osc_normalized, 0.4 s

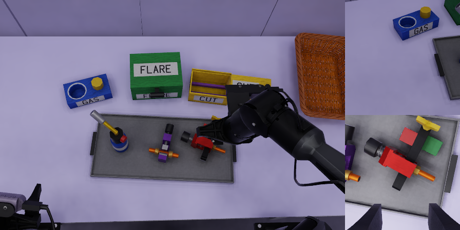R 234 -154 172, 15 14 -98, 9 -99 -13, 40. L 104 296 228, 81 -2 -58, -10 -99 -11, 100. Camera -4 -6 855, 39 -4 -92, -1 -100 4

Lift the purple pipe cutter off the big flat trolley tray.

[0.097, 0.296, -0.201, -0.071, 0.083, -0.168, 0.20, 0.000, 0.000, 0.000, 0.000, 0.000, 0.000, -1.00]
